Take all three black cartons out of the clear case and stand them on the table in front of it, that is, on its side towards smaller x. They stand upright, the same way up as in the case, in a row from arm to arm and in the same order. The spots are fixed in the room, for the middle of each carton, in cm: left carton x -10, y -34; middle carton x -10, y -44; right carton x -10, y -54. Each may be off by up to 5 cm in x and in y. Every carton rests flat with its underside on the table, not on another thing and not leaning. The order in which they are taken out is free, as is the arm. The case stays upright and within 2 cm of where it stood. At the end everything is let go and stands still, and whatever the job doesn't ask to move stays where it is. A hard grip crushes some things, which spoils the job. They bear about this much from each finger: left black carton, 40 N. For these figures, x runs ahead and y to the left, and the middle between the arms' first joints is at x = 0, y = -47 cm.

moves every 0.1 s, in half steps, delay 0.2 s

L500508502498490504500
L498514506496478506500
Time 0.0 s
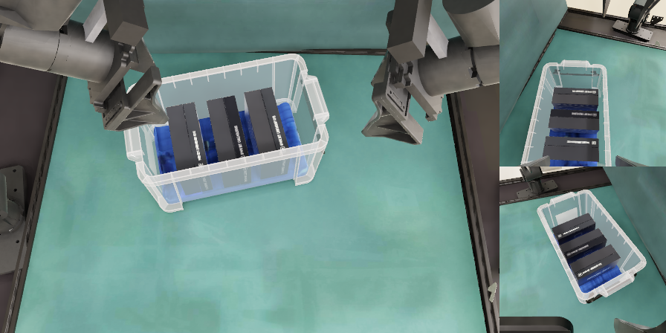C568 R538629322430569518526500597074 L471626322572566521528500404074

L496528512494460512500
L495542514491446518500
L491556516487436523500
L485564521483430527500
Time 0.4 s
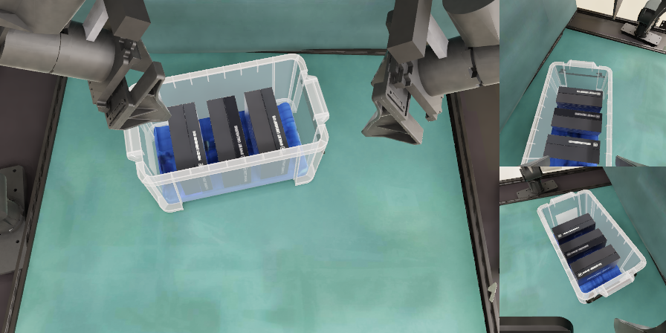C568 R538629322430569518526500597074 L471626323570566527537499407074

L479562523483426525500
L477558521483426525500
L475558517481426523500
L475558515479426521500
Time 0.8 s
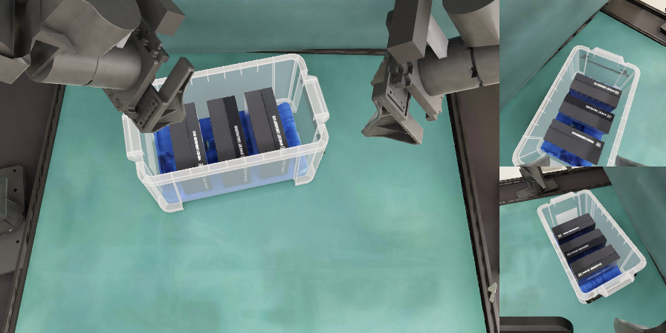C568 R538629322430569518526500597074 L472633326553574541564497423074

L473560515479426519500
L473558513479426517500
L473556513477426515500
L475554517477426515500
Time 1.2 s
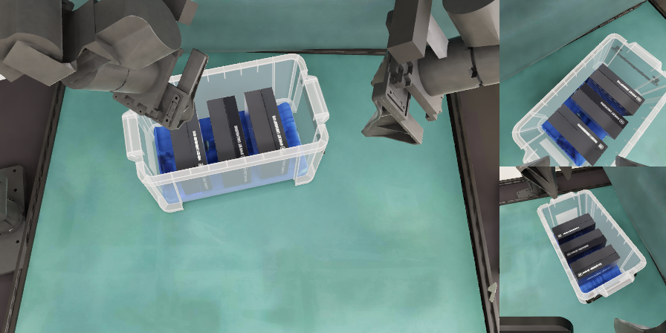C568 R538629322430569518526500597074 L472640327533582547586495449074

L475554517476426513494
L476556513476428511494
L476558509476428507500
L480558507474428505500
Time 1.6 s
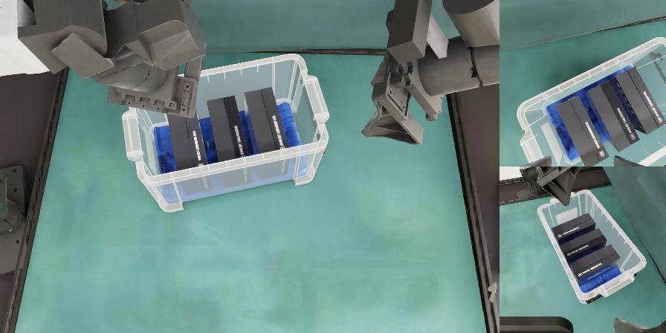C568 R538629322430569518526500597074 L471646330514588546598494481068

L502580502476442505500
L522606495478456507500
L522618491484472509500
L522612491490482506500
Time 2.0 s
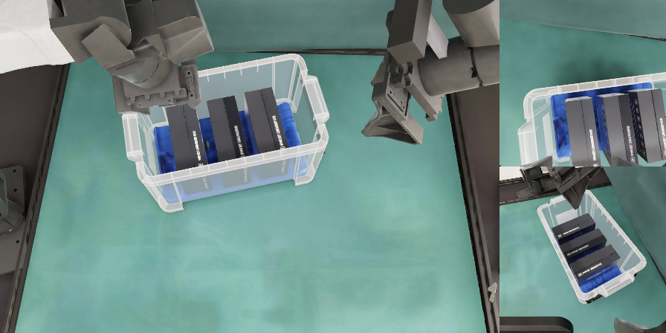C568 R538629322430569518526500597074 L470653333502591541599492513068

L514574493494490502500
L512540498496494498500
L508524498
L502522496
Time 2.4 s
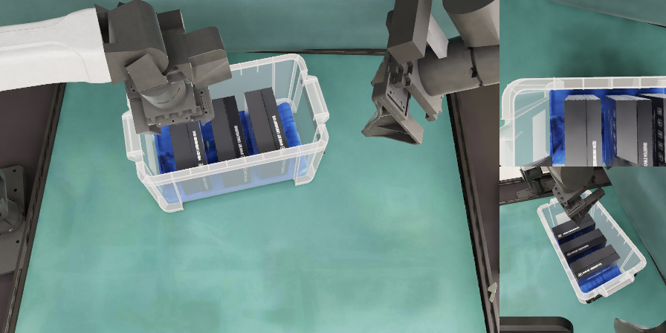C568 R538629322430569518526500597074 L472666333496593537597496522068

L494524492496498506500
L492524492494498506500
L492520494496498506500
L494514496496500506500
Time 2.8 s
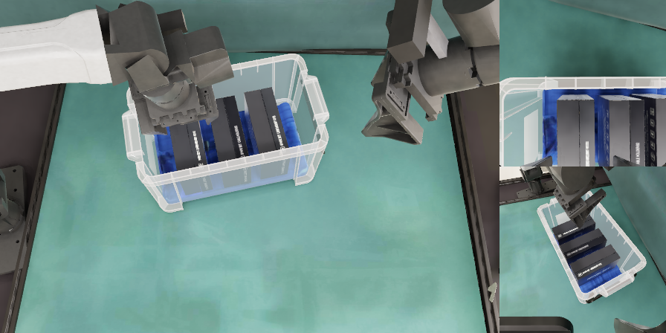C568 R538629322430569518526500597074 L474666333498593537597493523068

L498510498
L498506498
hold
hold
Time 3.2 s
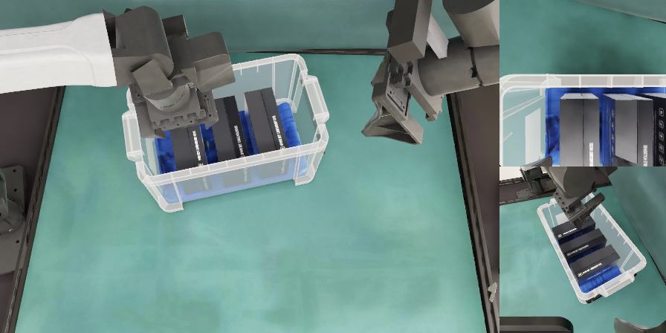C568 R538629322430569518526500597074 L473669332496594535597496523068

hold
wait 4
L496514500
L496530500
L498542500
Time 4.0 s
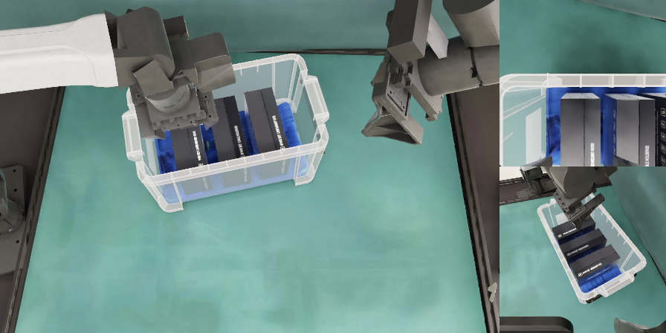C568 R538629322430569518526500597074 L473669332495594535597496523068

L504542502
L514538503504500492500
L510544504502500494500
R494506504498506498500 L510534504502500494500
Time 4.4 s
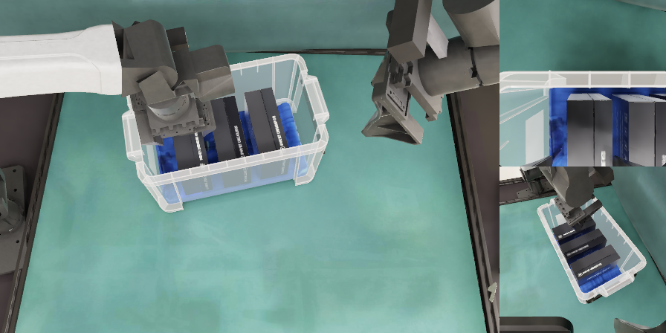C568 R538629322430569518526500597074 L471675332493594534597499523068

R488510508498512494500 L512524506502500494500
R479520515496524490500 L508516502502500496494
R469534521493534484500 L506512502502500496494
R469550525489544478500 L506508502502500498485
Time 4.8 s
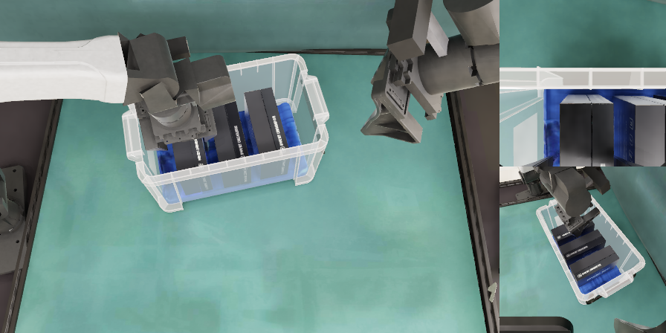C568 R537628323430568520528501596074 L472680332494594534597498523066

R471558529487548475500 L506506504502500498485
R475558529485552475500 L504504504502500498485
R479554529485552477500 L504502504502500498485
R481554527483552477500 L506502504502500498485
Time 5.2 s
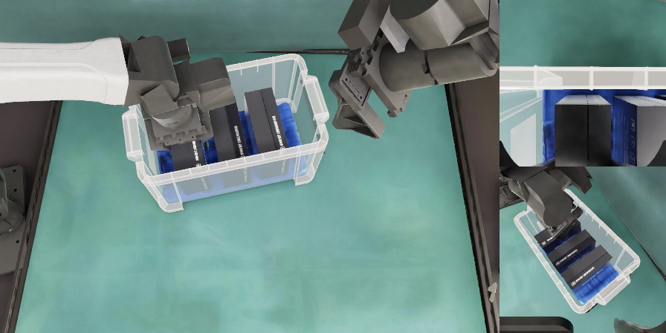C568 R530632326439574529545502589074 L472681332494594534597497523051

R481554525483552477500 L506502502502500498493
R481556525481552477500 L504482504502500498493
R483560525481552477500 L504460504502500498493
R487560525479554477500 L502416504
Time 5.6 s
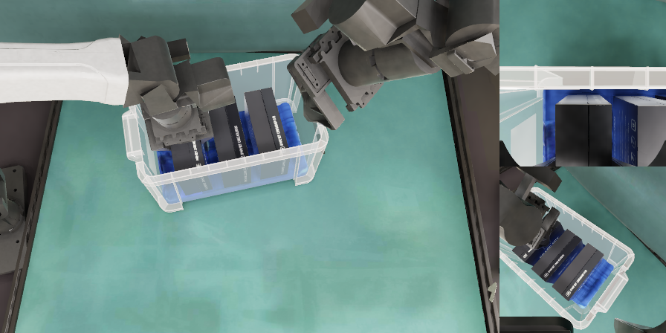C568 R524637331452580536564505576074 L472681332494594534597498523050

R489560526479554479500 L500372504
R491560528477554479495 L488342502502500494490
R493562528477554479495 L466336499502500496490
R493560524473550485495 L434346493502500490490
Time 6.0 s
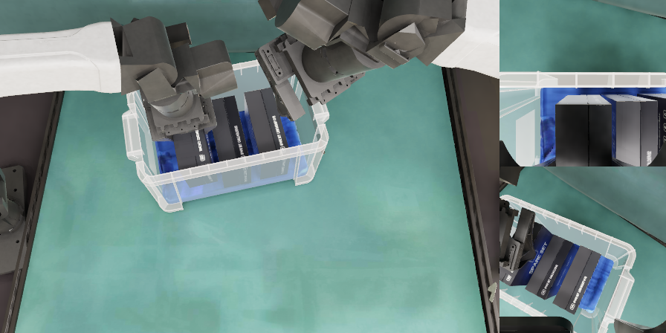C568 R517643334464585538580507559073 L475669333498593536597493523050

R495562520472548491500 L412346490505500478490
R488572512470544495500 L408366490505500476490
R474578509472540499500 L420384489505502474490
R462588504478528497500 L448434490501504486490
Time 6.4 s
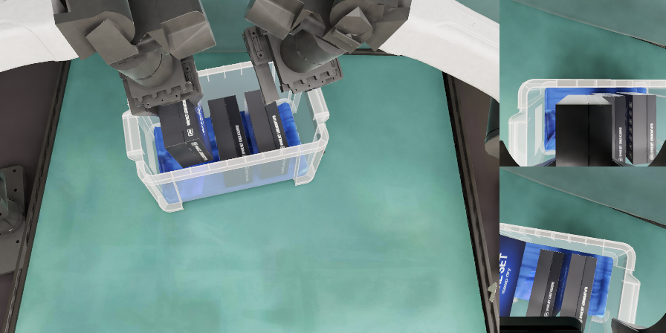C568 R513648339474589536592511537067 L471648333507592538596483523050

R460596498486516493500 L472470493
R468588497492508488500 L484490495
R482578497497506486500 L488492494
R492554498498504490500 L488492494
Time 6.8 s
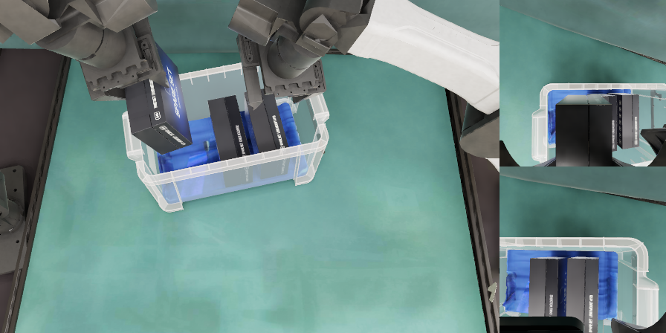C568 R509659340480593532596513524067 L465637333516590541594473522050

R498536498500502492500 L488492494
R502530498500502492500 L488492496
R504530498500502492500 L490490498
R506530498500502490500 L494490498
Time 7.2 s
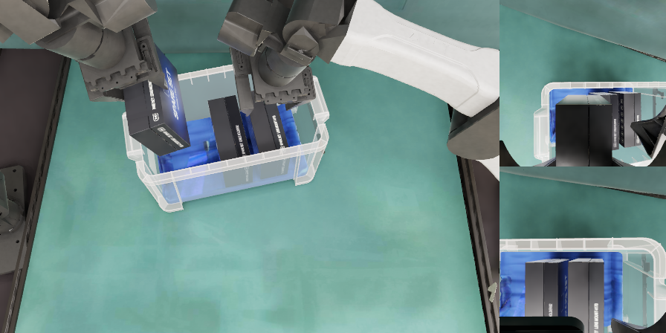C568 R507664341481593532597512523067 L464637332515591540594475522050

R506530498498502490500 L498488498
R506524498498502492500 L500488500
R506522498498502492500 L500490500
R506516498498500494500 L500492500
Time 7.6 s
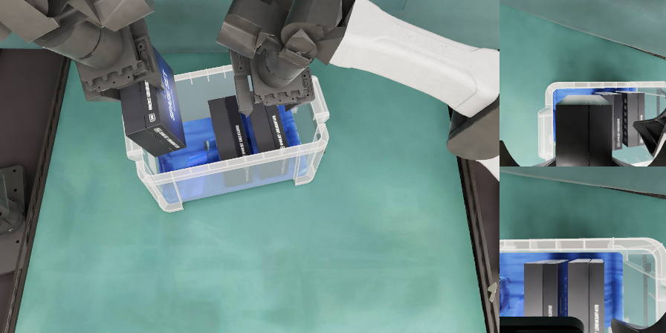C568 R507665341482593532597511522067 L463637332514591539595476522050

R506510498 L500496500
R504504498
R504502498
hold
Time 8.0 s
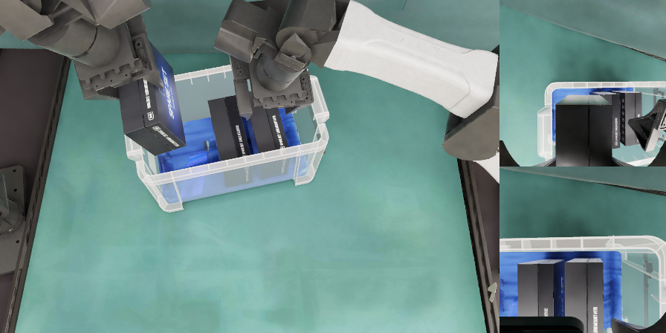C568 R507667341485594531597509521067 L463636332515591539594474522050

hold
hold
R498496500
R498496500
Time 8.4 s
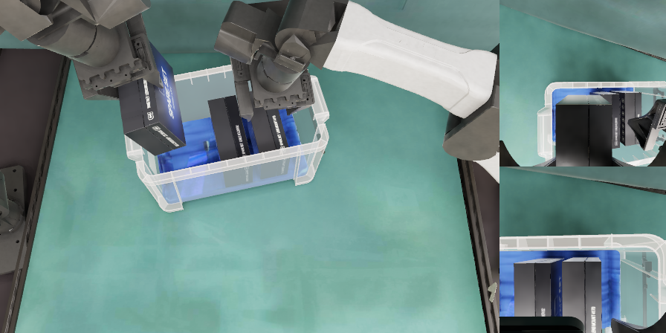C568 R508668340486594531597508521067 L463636332515591539594474522050

R498516500502500498500 L505500470500502498490
R500534502502500492500 L508502442502506496490
R498546502504500494500 L510502392502512492490
R494546504 L508508360502514490490
R494544506 L508510348501512486490
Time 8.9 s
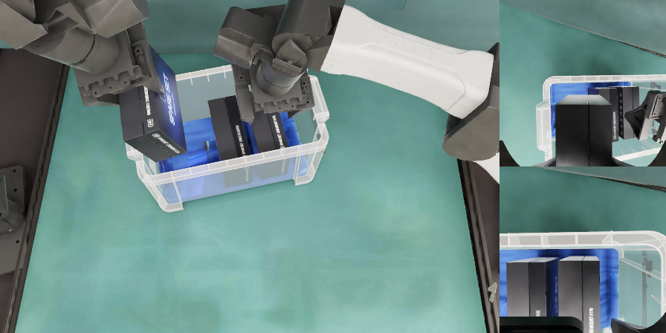C568 R508671340488595531598505522067 L464635326519590539594473518050

R488522510504500510500 L510512349501506486490
R486498513507500514500 L514516353501504486490
R488492512506500512500 L518518357503502484490
R490492510504500510494 L525562385504498506490
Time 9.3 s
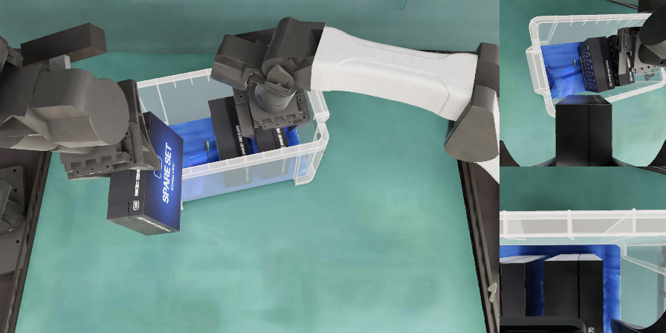C568 R509681339493595530598501522066 L465635298532589534594465502050

R492492510504500508494 L538606410505494526490
R492490510504500506485 L548646458508490546490
R496486508504500506485 L547658482506490556490
R496486508504500506485 L536660493502492550490
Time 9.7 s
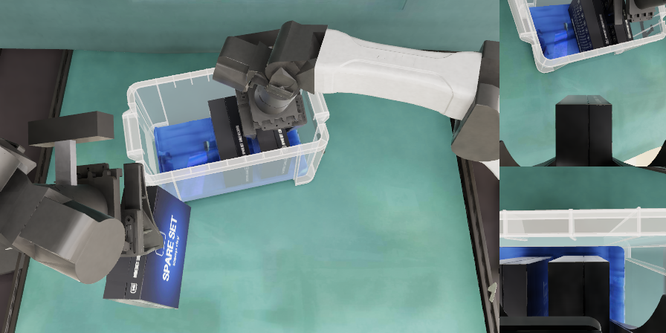C568 R508682339490595530598503522056 L468643278531589533595469496050

R498486510504500504485 L528662497500494542490
R498486508502500504485 L516642493497498524490
R498486506502500504493 L506630492497502514490
R498462506502500504493 L504598492498502506490
